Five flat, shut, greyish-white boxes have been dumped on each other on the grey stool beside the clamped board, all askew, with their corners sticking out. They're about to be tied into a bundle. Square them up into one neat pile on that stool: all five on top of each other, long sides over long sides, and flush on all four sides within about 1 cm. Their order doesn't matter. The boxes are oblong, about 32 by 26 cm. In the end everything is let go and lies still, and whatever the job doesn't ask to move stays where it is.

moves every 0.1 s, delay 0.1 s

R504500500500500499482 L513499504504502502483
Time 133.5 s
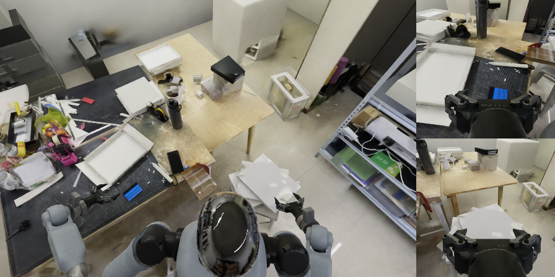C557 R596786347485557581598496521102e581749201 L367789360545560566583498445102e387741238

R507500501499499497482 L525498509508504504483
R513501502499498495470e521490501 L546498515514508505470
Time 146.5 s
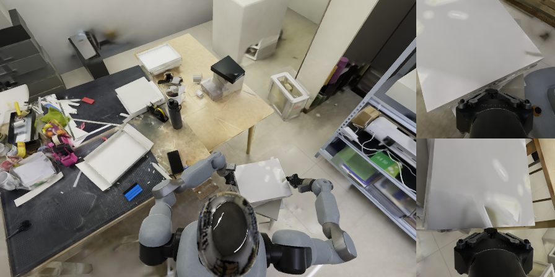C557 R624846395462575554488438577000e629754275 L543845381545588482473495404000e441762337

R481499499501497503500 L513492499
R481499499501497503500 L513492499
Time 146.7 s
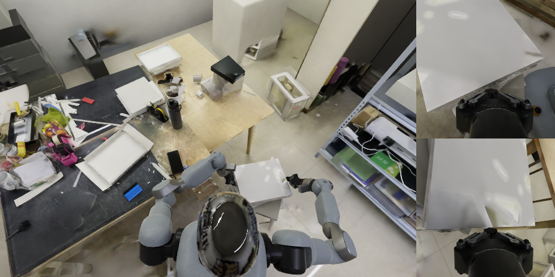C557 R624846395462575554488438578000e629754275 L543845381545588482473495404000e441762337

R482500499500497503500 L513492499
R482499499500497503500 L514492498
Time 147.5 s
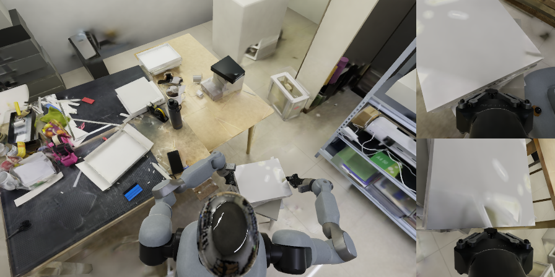C557 R624845395462575554488438577000e629754275 L543845381545588482473495404000e441762337

R482500499501497503500 L513492499
R482500499501497503500 L513492499
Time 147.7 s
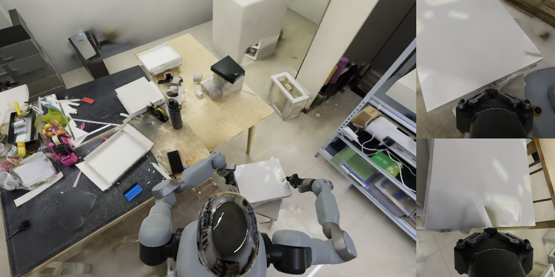C557 R624845395462575554488438577000e629754275 L543845381545588482473495404000e441762337

R482500499500497503500 L513492499
R482501498500497503500 L513492499
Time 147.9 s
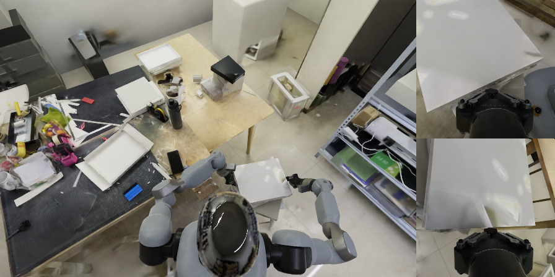C557 R624845395462575554488438577000e629754275 L543845381545588482473495404000e441762337

R482500499500497503500 L513492499
R482500499501498503500 L513492498
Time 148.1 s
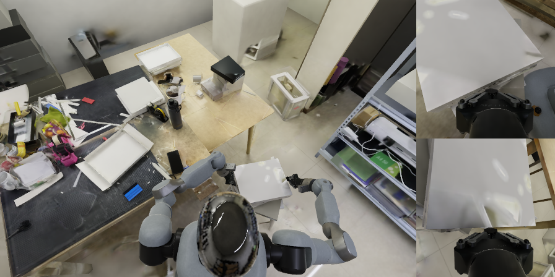C557 R624845395462575554488438577000e629754275 L543845381545588482473495404000e441762337

R482500499501498503500 L513492498
R482500499500497503500 L513492499
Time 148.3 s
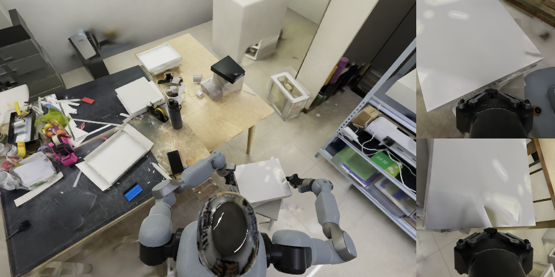C557 R624846395462575554488438577000e629754275 L543845381545588482473495404000e441762337

R482499500500497503500 L514492499
R482498500501497503500 L514492498
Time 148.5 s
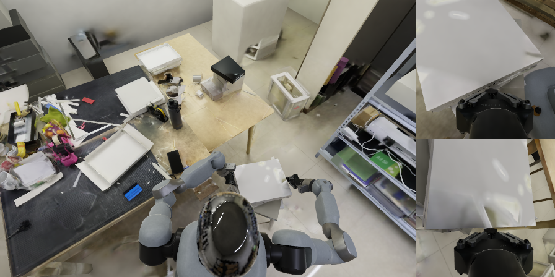C557 R624846395462575554488438578000e629754275 L543845381545588482473495404000e441762337

R482500499501497503500 L514492498
R482500499500497503500 L514492499
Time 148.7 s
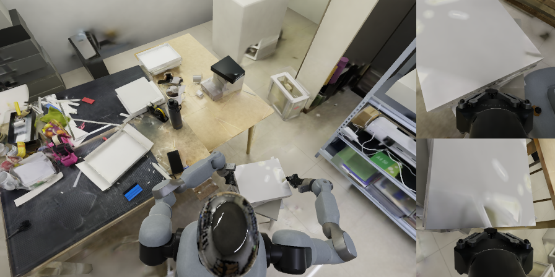C557 R624845395462575554488438577000e629754275 L543845381545588482473495404000e441762337

R482500499500497503500 L514492499
R482500499501497503500 L514492498
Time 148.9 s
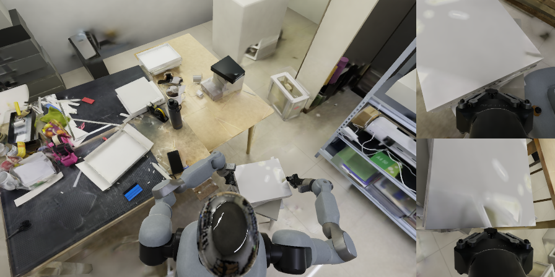C557 R624846395462575554488438578000e629754275 L543845381545588482473495404000e441762337

R482500499501498503500 L514492498
R482501498500497503500 L514492498
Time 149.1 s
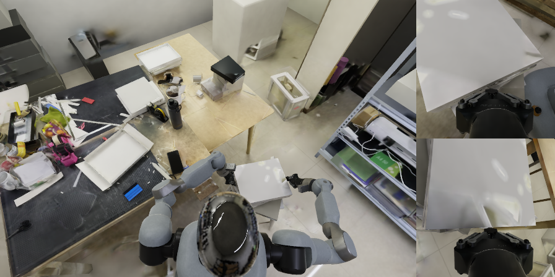C557 R624845395462575554488438577000e629754275 L543845381545588483473495404000e441762337

R482500499500497503500 L514492498
R482499500500497503500 L514492498
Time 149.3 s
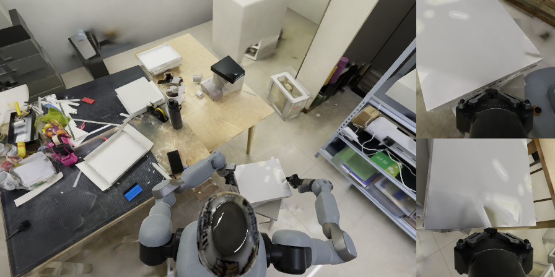C557 R624846395462575554488438577000e629754275 L543845381545588483473495404000e441762337

R482500499500497503500 L514492498
R482500500501498503500 L514492498
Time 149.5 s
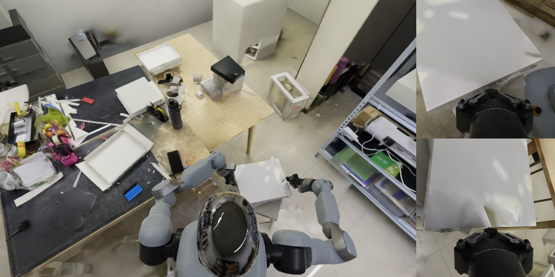C557 R624846395462575554488438578000e629754275 L543845381545588483473495404000e441762337

R482500499501498503500 L514492498
R482500499500497503500 L514492498
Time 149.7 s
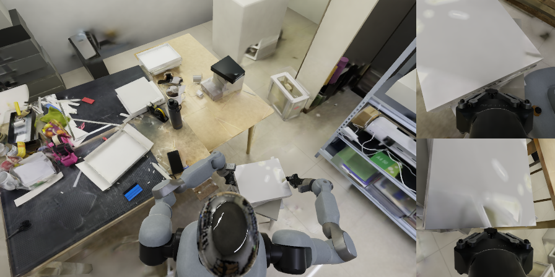C557 R624846395462575554488438577000e629754275 L543845381545588483473495404000e441762337

R482499499500497503500 L514492498
R482499500501497503500 L514492498
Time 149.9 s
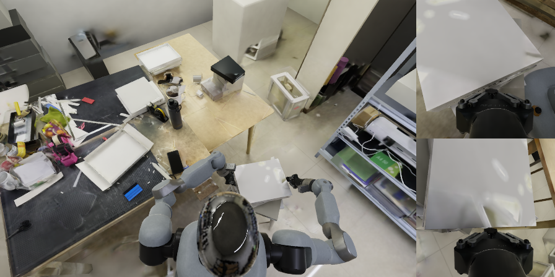C557 R624846395462575554488438578000e629754275 L543845381545588483473495404000e441762337

R482500500501497503500 L514491498
R482500499501497503500 L514491498
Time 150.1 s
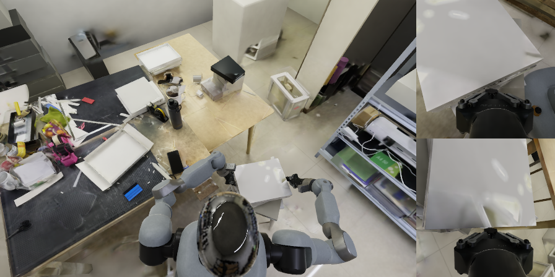C557 R624845395462575554488438577000e629754275 L543845381545588483473495404000e441762337

R482500498500497503500 L514492498
R480501502500494502500 L513492493497497497500
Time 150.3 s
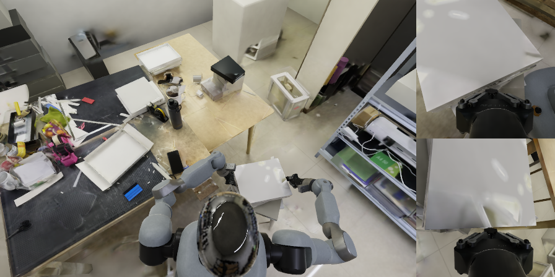C557 R624845395462575554488438577000e629754275 L543845381545588483473495404000e441762337

R478501507501492501500 L512492488493494496500
R475501511501490501500 L511492483490492495500
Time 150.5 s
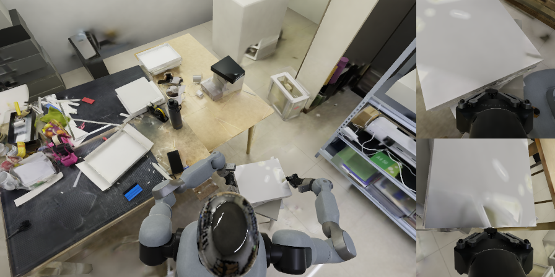C557 R624846396461575553485438577000e629754277 L543845379545587481476492403000e441763337

R473502511501489501500e498498524 L510492483490491495500
R475502509501490502500e500495521 L511493486492493495500
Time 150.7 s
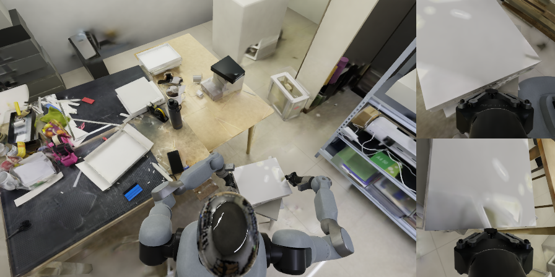C557 R622846398459575552480438576000e628754280 L542845376548585478482485403000e440764335

R479503504500492501500 L512493490495495495500
R484505500499495501500 L512494496498498496500e499499501
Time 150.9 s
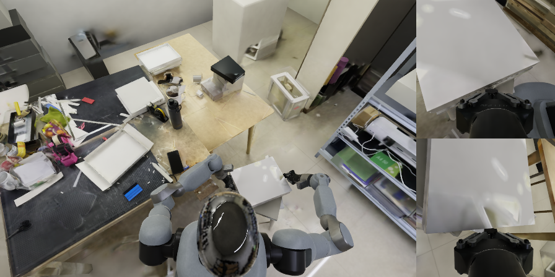C557 R620846400457575550476437574000e629753284 L542846373550583476487480403000e439765333

R484506500500497502500 L509497500e500497504
R488506497500498502500e503495505 L504499503501500499500
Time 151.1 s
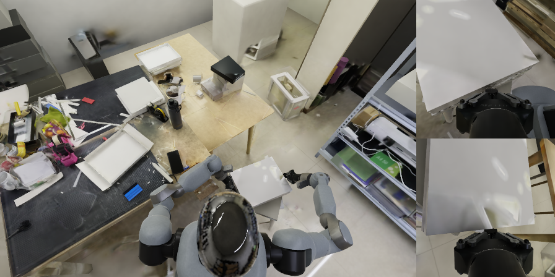C557 R620847401457576549475438574000e628752285 L543846372551582475488478403000e439766332

R492504496e506491504 L502500503
R497502496499498500500 L501500502500500500500
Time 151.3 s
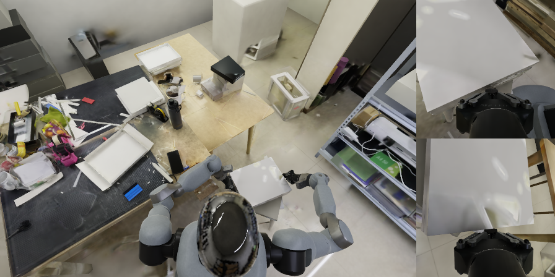C557 R620848401457575550476437574000e629752286 L542847372551582475488478403000e438765333

R500500498 L500501500
R503500500500501499500 L497501499499500502500
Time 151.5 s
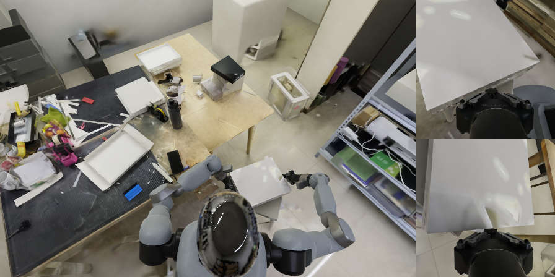C557 R620848400457576549475438574000e630750286 L542847373551582475488478403000e438765333

R507500501500502498500 L494501497499501503500
R508507499e504494502 L493508495499498506500
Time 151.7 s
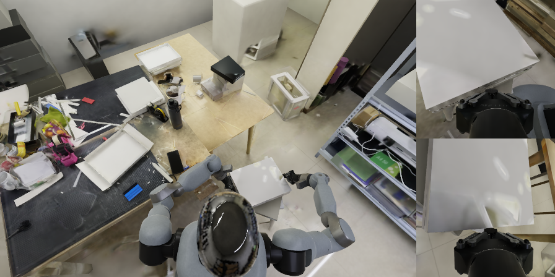C557 R621848401458576549475438574000e630750286 L541847372550583474488477403000e438765333

R508515497500501499500e502496505 L494516495498495509500
R507520494 L499519493498494510500e509500502
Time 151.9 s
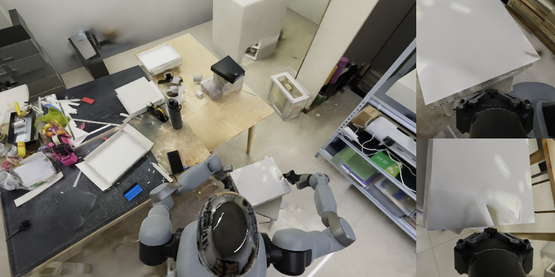C557 R622849401458576550475437574000e630749287 L539849372546585475492476403000e439765334

R503520494 L504519493499494509500e515505498
R495512495499499501500 L507510498500496503500
